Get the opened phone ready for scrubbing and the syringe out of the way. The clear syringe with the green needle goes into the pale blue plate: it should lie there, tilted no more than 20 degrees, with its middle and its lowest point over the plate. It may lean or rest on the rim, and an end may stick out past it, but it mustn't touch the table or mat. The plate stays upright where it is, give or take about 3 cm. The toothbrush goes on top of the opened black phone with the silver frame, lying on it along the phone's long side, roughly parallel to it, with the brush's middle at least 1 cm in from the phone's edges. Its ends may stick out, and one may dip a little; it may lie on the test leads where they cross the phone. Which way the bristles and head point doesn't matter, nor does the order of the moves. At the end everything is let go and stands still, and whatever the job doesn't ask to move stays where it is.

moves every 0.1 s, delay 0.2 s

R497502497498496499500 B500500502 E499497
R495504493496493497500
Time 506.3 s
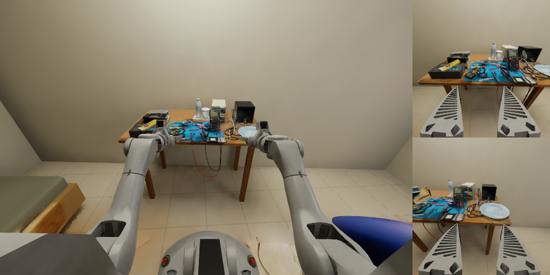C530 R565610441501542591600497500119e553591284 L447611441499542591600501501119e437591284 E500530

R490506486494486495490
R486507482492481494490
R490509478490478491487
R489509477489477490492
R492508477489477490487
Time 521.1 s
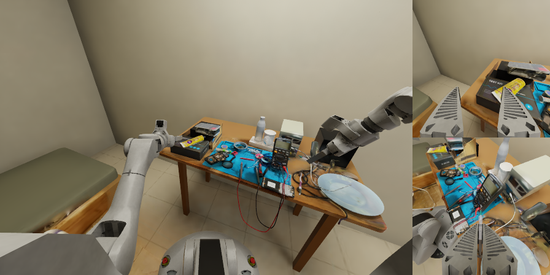C529 R621606388477589540585498552010e632534274 L449609444499542591600501501119e438590287 E500530

R590523463495517500491e500512487
R577537466494511500491
R557541477496504500491
R532542492
R519544499
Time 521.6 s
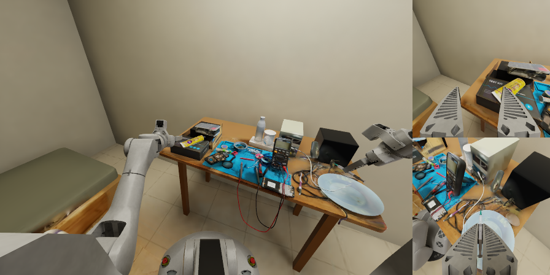C529 R656614377486591540595500532010e631541270 L449609444499542591600501501119e438590287 E500530

R507542499
R503535498e491524505
R502527498e491521505
R497527496
R499517498
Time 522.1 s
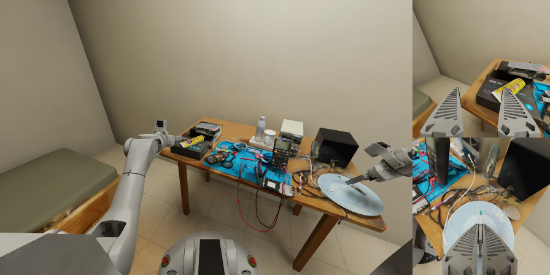C529 R664631376487590541595499532010e628550272 L449609444499542591600501501119e438590287 E500530

R501511499
R502509499
R502508499
R502505499500500499517
R502502499500500499517
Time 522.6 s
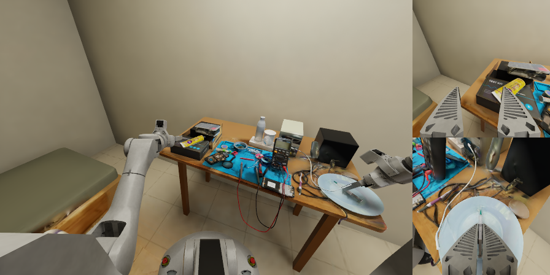C529 R663638375486590541595501532010e626555273 L449609444499542591600501501119e438590287 E500530

R501501499499500500515e497505503
Re497505504
hold
hold
hold
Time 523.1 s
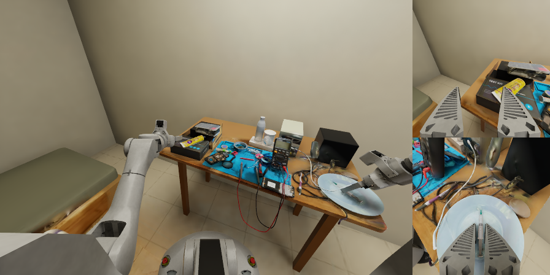C529 R663639375486591540595500532025e625556274 L449609444499542591600501501119e438590287 E500530

hold
hold
hold
hold
hold
hold
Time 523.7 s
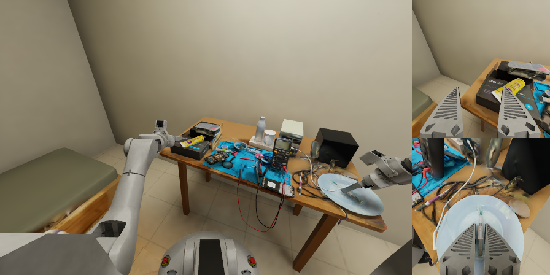C529 R663639375486591540595500532025e625556274 L449609444499542591600501501119e438590287 E500530

R500491501
R499482501
R498464502501501499500
R496453501500502500500
R487459498499507500507
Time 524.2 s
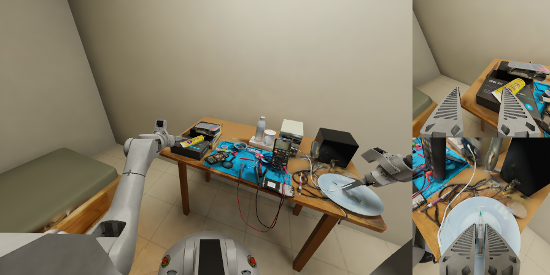C529 R663633376486590541595500531025e626554273 L449609444499542591600501501119e438590287 E500530

R475462502500512500507
R460486495498516499511e494518497
R448502494497520500509e498508496
R438517493496521502512
R436509497497526501509e500502499
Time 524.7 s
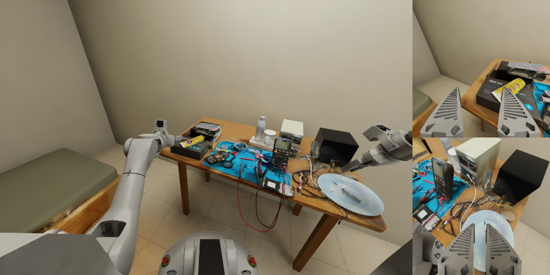C529 R653613378495589545599499513035e629550270 L449609444499542591600501501119e438590287 E500530

R426512496497531500512e500504494
R412518494496536500509
R406526490494538501505e503498494
R404537481492540503500e507483499
R419539469489538504500e508480503
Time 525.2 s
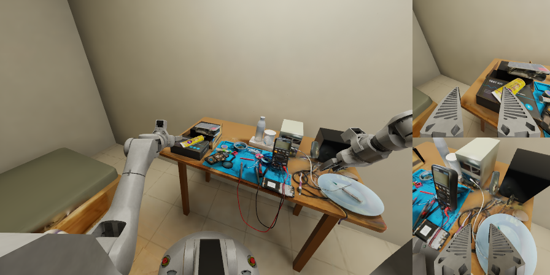C529 R638617386502586551600499497050e628552270 L449609444499542591600501501119e438590287 E500530

R441540458486534504500e507480506
R469529457487526503500e505484505
R489509473492516501500e503488503
R499494497499505500500
R501494504
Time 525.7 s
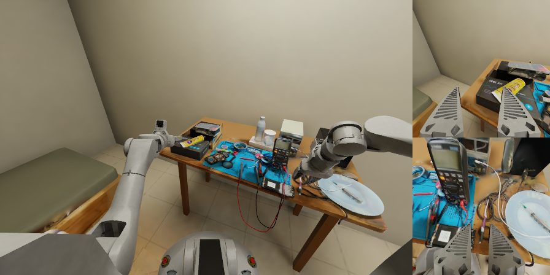C529 R613630380514591540594500466051e629548270 L449609444499542591600501501119e438590287 E500530

hold
R498502498
R498502498
R499501498
hold
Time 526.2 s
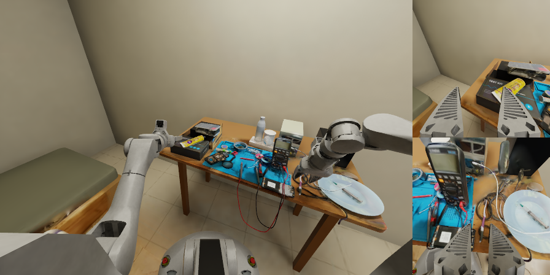C529 R613628380515590540593500464051e630547271 L449609444499542591600501501119e438590287 E500530

hold
hold
hold
R505507503500503500488
R510513507500506500487
R510517508500506499481
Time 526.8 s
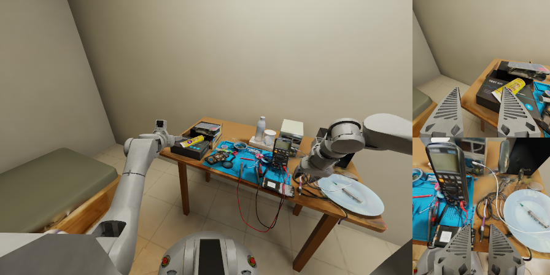C529 R613628380515591540593501463048e630547271 L449609444499542591600501501119e438590287 E500530

R508511511502505499489
R506508510502504499495
R504509506
R503508505
R503506504
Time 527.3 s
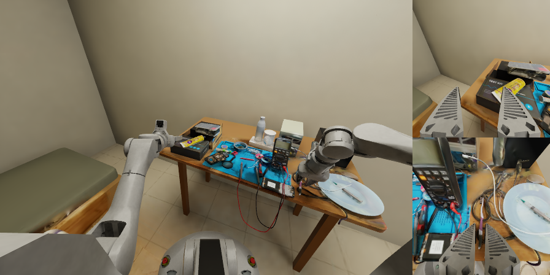C529 R616636382518591538589501455025e628550273 L449609444499542591600501501119e438590287 E500530

R502504503
R502505503
R502506503
R501505502
R502504501
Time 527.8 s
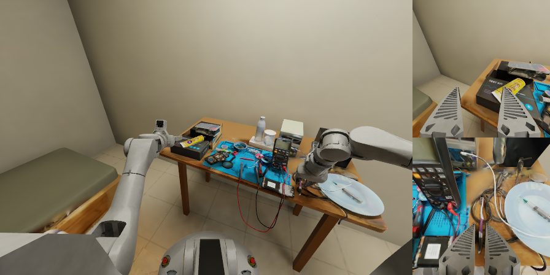C529 R616639383519591538589500455025e627552274 L449609444499542591600501501119e438590287 E500530

R502505502
R502504502
R501502501
R502500501500500500475
R502500501500500500475
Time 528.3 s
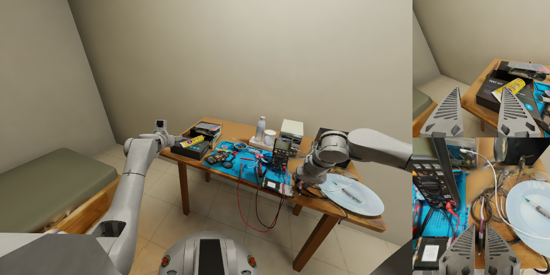C529 R616641383519591538589500455025e627553274 L449609444499542591600501501119e438590287 E500530

R502500501500500500492
R501500501500500499492
R501500501500500499492
hold
hold
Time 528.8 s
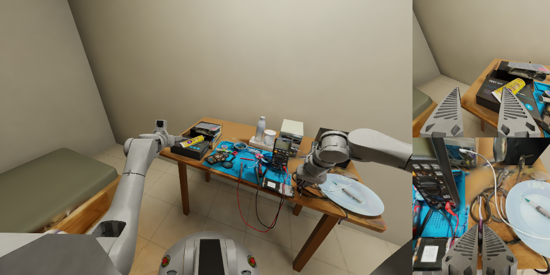C529 R617641384519591538589500455009e627553274 L449609444499542591600501501119e438590287 E500530

hold
R500490500
R499480499
R498472499501496500492
R500467502501492500492
R497472500500484500492
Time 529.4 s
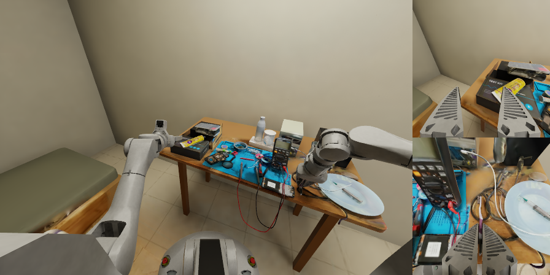C529 R616637382519591538590500456009e628550274 L449609444499542591600501501119e438590287 E500530

R493475500501477500492
R494480499501473499492
R492485498500472499492e502493498
R490490497500473499492e500499501
R486503489498472499492
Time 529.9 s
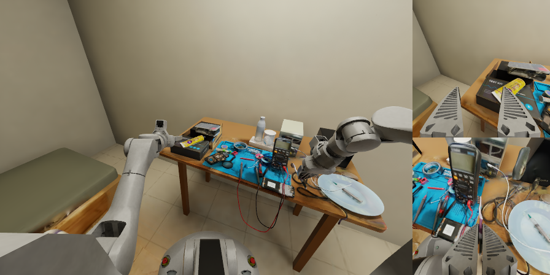C529 R611625383503590543600501490009e631541271 L449609444499542591600501501119e438590287 E500530

R483506490498472499492
R483501494499472499492
R482499497500472500492
R482500498500472500492
R481500500500471500492
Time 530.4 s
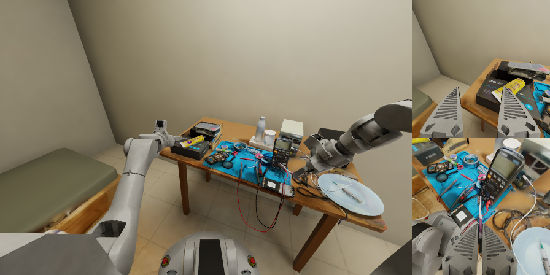C529 R603624380483591539592500540009e631541272 L449609444499542591600501501119e438590287 E500530

R481501502501472501492
R482504504501473501492
R485508503501474500492e491519513
R486512504502480501492e490520512
R488521500500487501492
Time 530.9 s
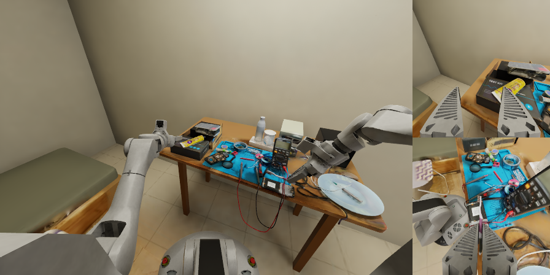C529 R595627379467591525561500579009e629545275 L449609444499542591600501501119e438590287 E500530

R494520499499494500492
R496516501
R499511503
R501510502
R502508501
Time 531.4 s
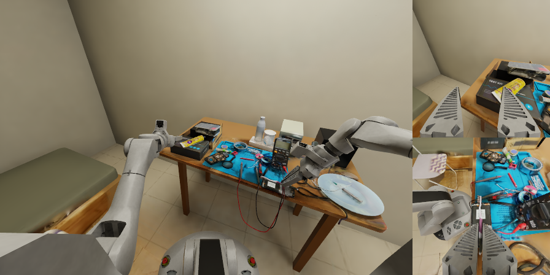C529 R590635379462590520548501588009e626551278 L449609444499542591600501501119e438590287 E500530

R502507501
R502505501
R502503501
R503502501
R503501501
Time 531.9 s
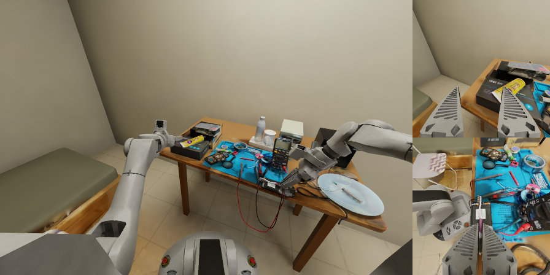C529 R590637379462590520548501588009e625552278 L449609444499542591600501501119e438590287 E500530

R502501501
R502501501
R502501501
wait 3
R500500500500500500520
R500500500500500500520
R500500500500500500519
